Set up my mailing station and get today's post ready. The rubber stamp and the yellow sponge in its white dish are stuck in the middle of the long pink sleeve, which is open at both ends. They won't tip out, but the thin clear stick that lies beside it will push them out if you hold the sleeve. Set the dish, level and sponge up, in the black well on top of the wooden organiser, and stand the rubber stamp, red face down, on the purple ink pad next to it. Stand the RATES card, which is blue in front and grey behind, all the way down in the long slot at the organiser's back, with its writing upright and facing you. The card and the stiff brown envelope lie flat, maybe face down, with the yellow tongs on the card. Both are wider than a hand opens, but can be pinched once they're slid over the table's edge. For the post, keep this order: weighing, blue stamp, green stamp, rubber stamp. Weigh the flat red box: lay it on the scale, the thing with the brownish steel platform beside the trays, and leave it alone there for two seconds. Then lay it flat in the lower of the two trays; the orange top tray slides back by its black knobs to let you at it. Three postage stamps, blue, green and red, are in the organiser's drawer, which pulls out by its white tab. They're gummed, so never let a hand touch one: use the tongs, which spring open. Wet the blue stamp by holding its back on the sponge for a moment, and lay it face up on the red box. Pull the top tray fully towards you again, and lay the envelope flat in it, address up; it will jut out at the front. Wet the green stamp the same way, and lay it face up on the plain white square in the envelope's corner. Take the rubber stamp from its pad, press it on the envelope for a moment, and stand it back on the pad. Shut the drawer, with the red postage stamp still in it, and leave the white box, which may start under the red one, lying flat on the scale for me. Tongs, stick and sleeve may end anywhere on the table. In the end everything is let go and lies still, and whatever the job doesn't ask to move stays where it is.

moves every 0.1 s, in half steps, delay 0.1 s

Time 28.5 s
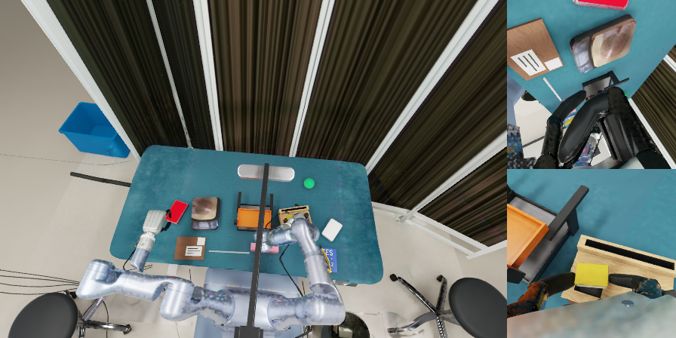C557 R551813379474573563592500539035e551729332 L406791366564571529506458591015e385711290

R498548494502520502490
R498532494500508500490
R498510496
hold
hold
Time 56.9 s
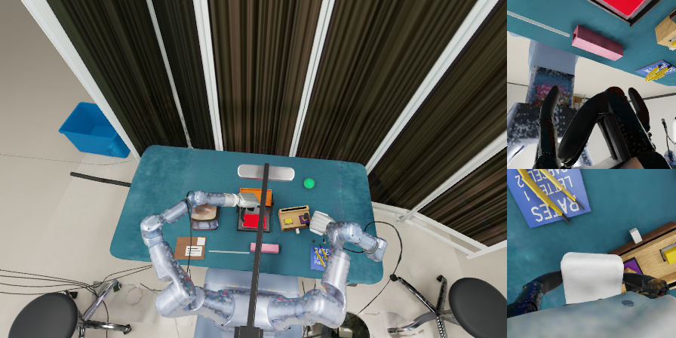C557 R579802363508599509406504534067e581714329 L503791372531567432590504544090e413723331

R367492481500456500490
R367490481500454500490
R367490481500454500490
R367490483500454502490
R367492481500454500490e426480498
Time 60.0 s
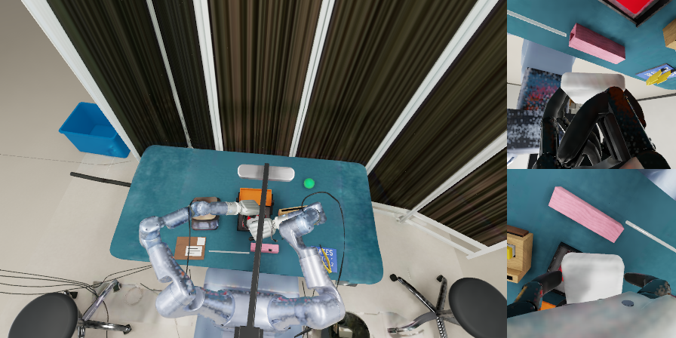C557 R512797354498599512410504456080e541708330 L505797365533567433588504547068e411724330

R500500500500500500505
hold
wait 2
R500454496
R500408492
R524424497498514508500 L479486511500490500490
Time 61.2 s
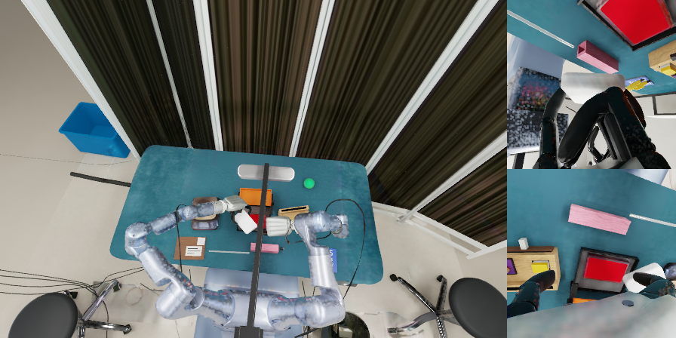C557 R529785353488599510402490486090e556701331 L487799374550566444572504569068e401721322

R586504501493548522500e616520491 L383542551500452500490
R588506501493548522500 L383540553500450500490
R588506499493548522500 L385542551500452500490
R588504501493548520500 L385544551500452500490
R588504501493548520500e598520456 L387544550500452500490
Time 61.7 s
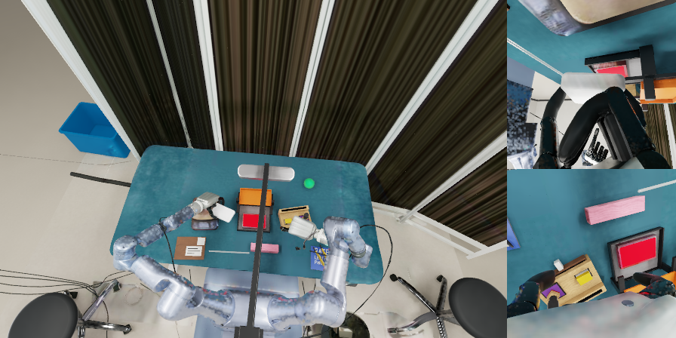C557 R554787353473596511410470533090e583710327 L454810389570567474532504595068e394726312

R588504501495548522500e597518446 L387542548500452500490
R590506501495548520500 L400546544500458500490
R590506503495550520500 L416554537500464500490
R590504503495550520500 L459548516498482500490
R590504501495548520500e559510441 L492540500
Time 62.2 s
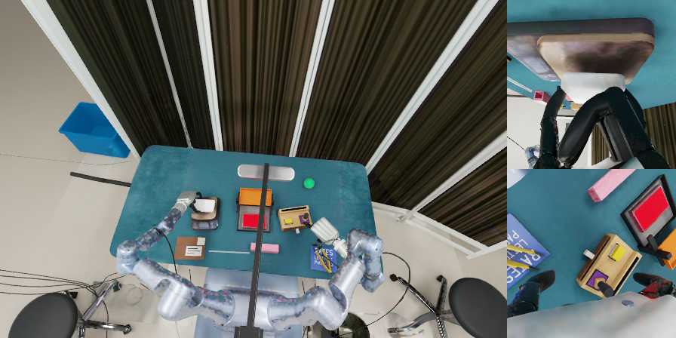C557 R574789353462591519437460566090e601715316 L431821399574567497500504600068e394732310

R590504501495548520500e555504437 L508522498500500498532
R592506501495548518500 L504508500500500498532
R590506501495548518500 L500500502500500500516
R590506501495548520500 L502502500500500500505
R590506501493548518500
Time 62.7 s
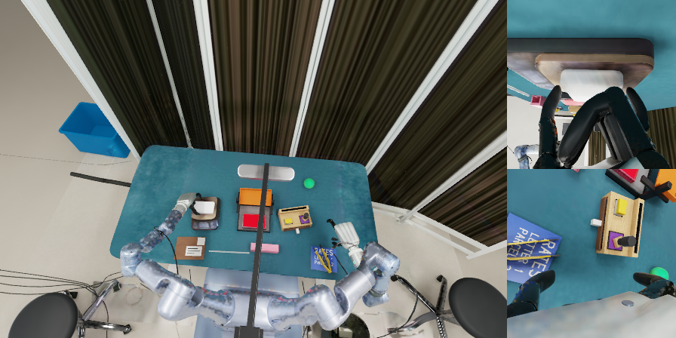C557 R597790353456584532479455587090e611717305 L431824399575566498499504600086e396736309

R590506499493548518500e520488465
R554502501497528510500e515490475
R518500499500508502500
R500498502
hold
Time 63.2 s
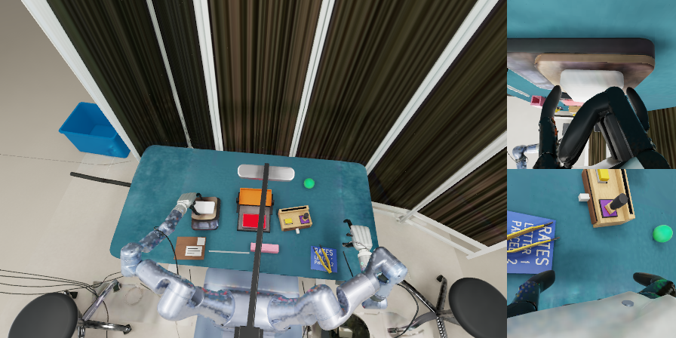C557 R610792353457581540506458591090e614716300 L431825399575566498499504600086e395736309

hold
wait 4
R484492505496510504496 L485464481508500504500
R468484510490520509500 L470426462516502505500
R447508521487532515491 L436418437527500511500
R435538526483542519492 L423420420535500514500
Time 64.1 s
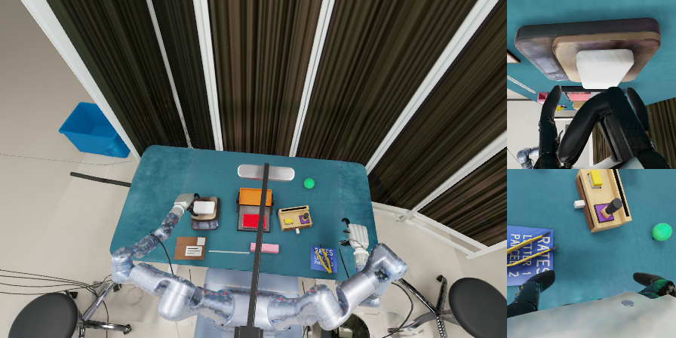C557 R606791354458581542517462591090e613714302 L428815393574568502501496600086e391732300

R421556524479544525487 L425430414535502514500
R453532515487524515489 L449458449523500511500
R453532515489524513500 L444458439523502517500
R443546519483540515491 L437434419533504514500
R417554525479544523490 L423428406537506522500
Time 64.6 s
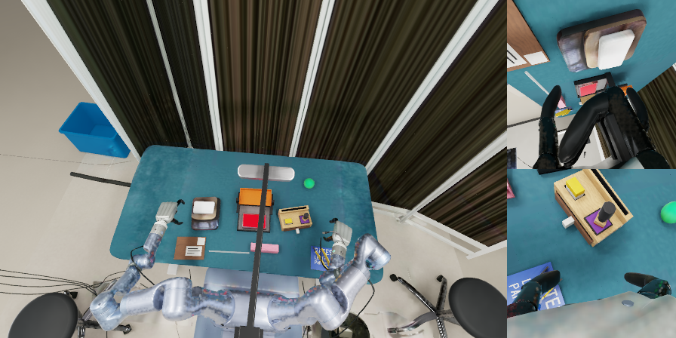C557 R592801360461581544550479584071e605721312 L413798376569569522501469595086e386734268

R423554524479544523487 L457460442521504513500
R423554524479544523491 L485492481504500508500
R421556522479544521487
R419556523479544521490
R427560518481538521490
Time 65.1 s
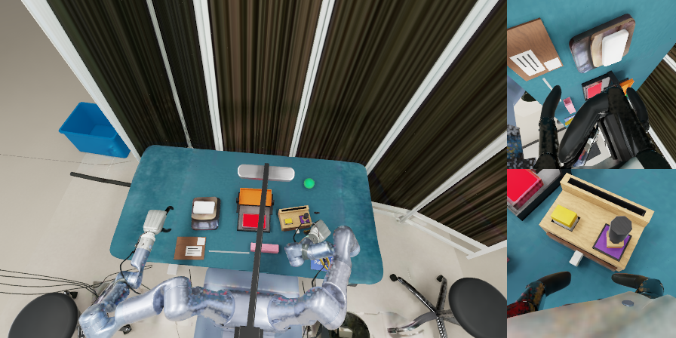C557 R573815367463581545581505558044e588733323 L406791366563572529506458590086e386725259

R437562516485534519494
R464538506491518511500
R484512501
hold
hold
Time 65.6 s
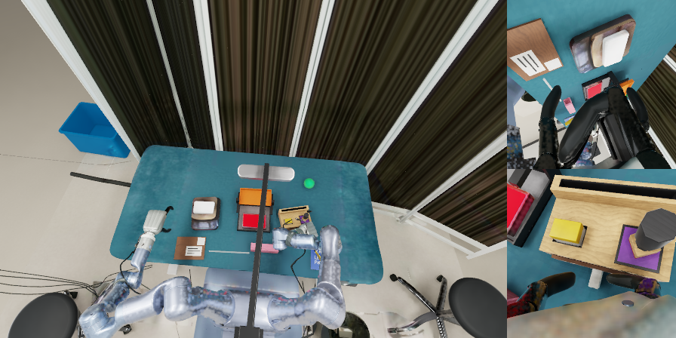C557 R563824369464582545590518541035e577740326 L406791366563572529506458591086e386725259

hold
R498514500
R500528500
R500536498
R500536498
R500528500
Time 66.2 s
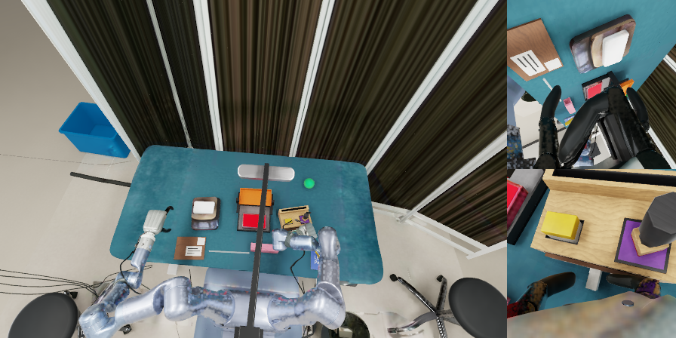C557 R563829369464582544590518540035e576743325 L406791366563572529506458591087e386725259

R496520500
R496510502502498500468
R496504502502498500468
R500502500500500500492
R498500502500500500492
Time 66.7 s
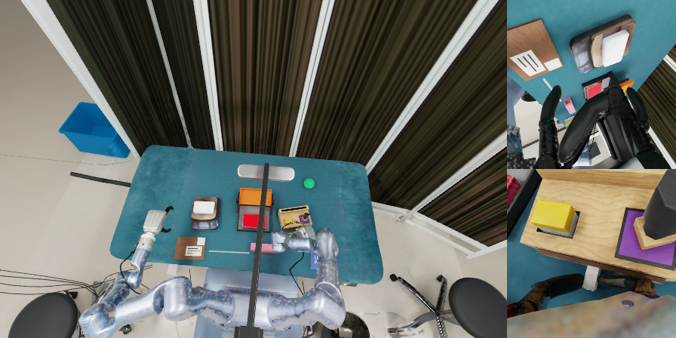C557 R563833369464582545590517541014e574745324 L406791366563572529506458591087e386725259

R498500502500500500492
R501500482
R504500464
R505500454
R505500454
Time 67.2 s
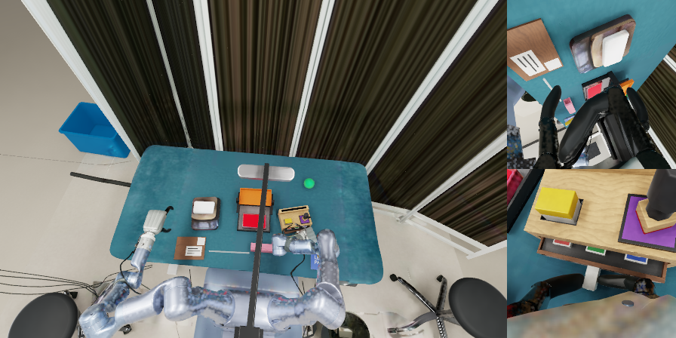C557 R564833364464582545590517540014e576746323 L406791366563572529506458591087e386725259

R506500456
R506502458
R504502468
R503500476
R499500486
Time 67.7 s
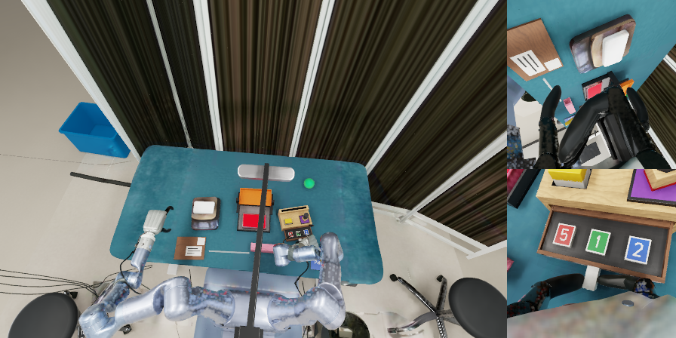C557 R566833355464582545590517540014e579748321 L406791366563572529506458591087e386725259

R498502494
R498502498500498500524
R498502498500498500524
R498500498500498500512
R500500500500500500505
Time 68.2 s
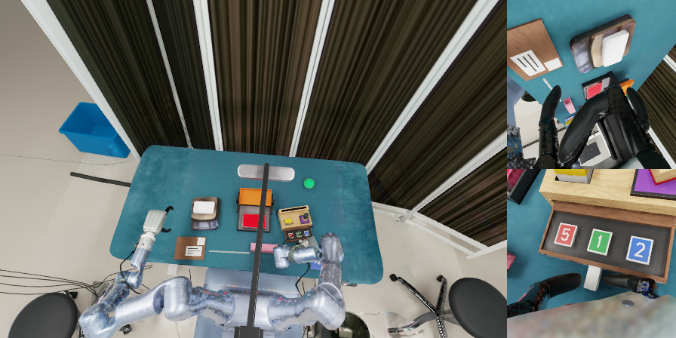C557 R566833353464582545590517541024e580748321 L406791366563572529506458591087e386725259

hold
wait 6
R502462498
R506424496
R541430478508502496511
R568456454514504491511
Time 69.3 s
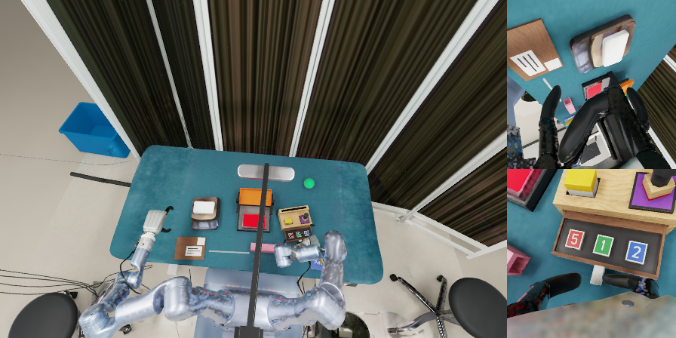C557 R567824352464581546590517541026e583745321 L406791366563572529506458591087e386725259

R594480429515504487516e541504474
R606490422519504485513e542512466
R598506424513502485515
R580516435511502489511
R542512464506502494507
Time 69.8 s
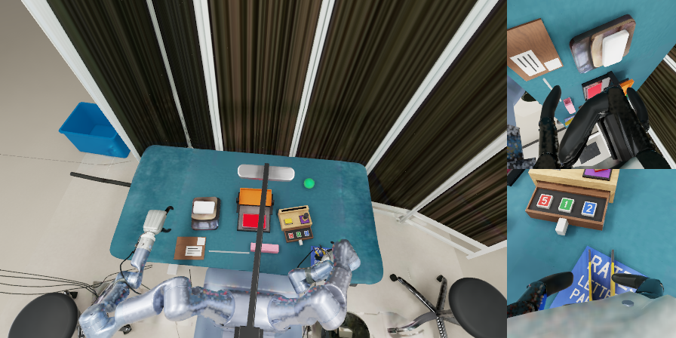C557 R590821335474576559592502538046e593747314 L406791366563572529506458591087e386725259

R513504487
hold
hold
hold
R500518502
R500540500
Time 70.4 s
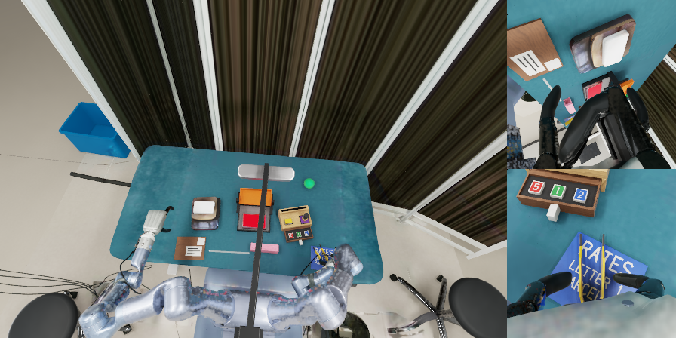C557 R593823333476576561593499537048e594750310 L406791366563572529506458591087e386725259

R498540498
R498530498
R498516498500500502478
R498506498500500502478e492500506
R500502500500500500491e492498508
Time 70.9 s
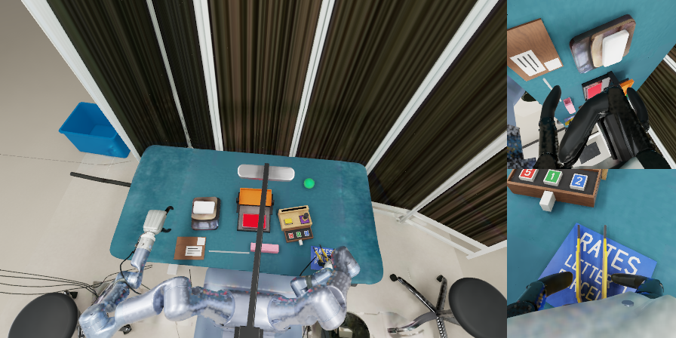C557 R593829332476575561593500537039e593753309 L406791366563572529506458591087e386725259

hold
hold
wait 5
R500464500
R498430500
R505428518500488492500
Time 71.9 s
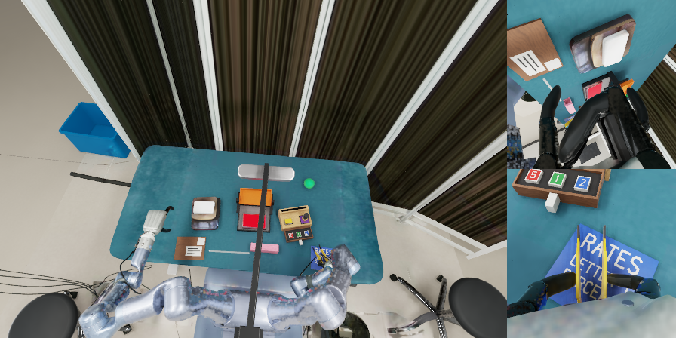C557 R592825331475576560593501538033e592750312 L406791366563572529506458591087e386725259

R501448526497478488500
R498466538495468486500e480454543
R497480546493460482500e473450548
R497488546493456480500
R493488546493456482500
